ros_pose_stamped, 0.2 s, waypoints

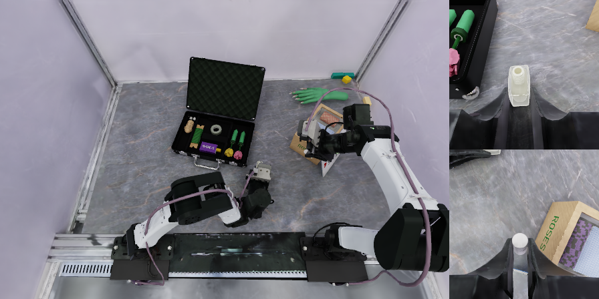R 279 -234 152, 32 62 -72, 94 -28 18, 14. L 277 -87 20, 98 -19 -10, -20 -98 -2, 21. Camera -112 15 859, 49 3 -87, 1 -100 -3
right_pose: {position: {x: 0.2790, y: -0.2345, z: 0.1518}, orientation: {x: -0.723, y: -0.580, z: -0.345, w: 0.150}}
right_gripper: {position: 0.0145}
left_pose: {position: {x: 0.2768, y: -0.0871, z: 0.0203}, orientation: {x: 0.737, y: -0.079, z: 0.669, w: 0.059}}
left_gripper: {position: 0.0207}

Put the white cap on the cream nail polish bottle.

right_pose: {position: {x: 0.2807, y: -0.1927, z: 0.1502}, orientation: {x: -0.670, y: -0.552, z: -0.414, w: 0.274}}
right_gripper: {position: 0.0000}
left_gripper: {position: 0.0000}
